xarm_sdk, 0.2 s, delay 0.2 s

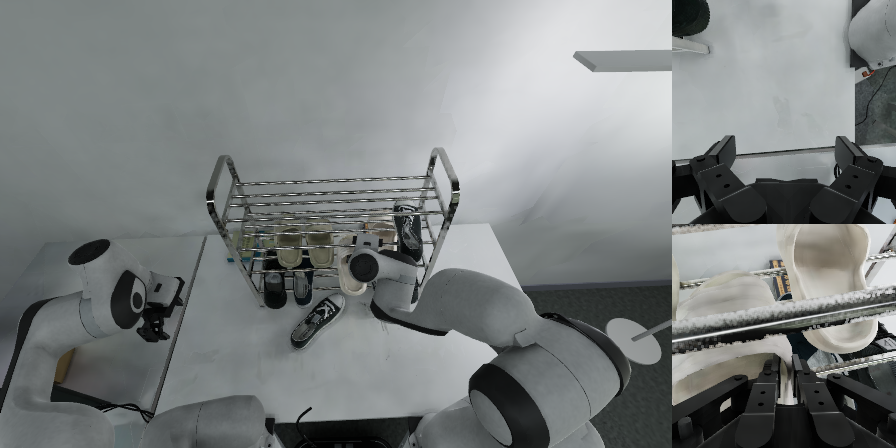R 492 -97 268, 59 -10 -80, -16 -99 1, 9. L 244 452 368, 1 -3 -100, -100 6 -1, 85. Camera -81 -4 1135, 65 1 -76, -1 -100 -2
right.set_servo_cartesian([492.5, -96.7, 267.7, 179.6, -36.9, -9.1])
right.set_gripper_position(89)
left.set_servo_cartesian([243.7, 452.2, 367.9, -179.3, -1.6, -93.4])
left.set_gripper_position(848)

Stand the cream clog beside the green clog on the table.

right.set_servo_cartesian([489.3, -96.4, 268.8, 179.6, -36.9, -9.1])
right.set_gripper_position(0)
left.set_servo_cartesian([243.8, 452.2, 367.9, -179.4, -1.6, -93.4])
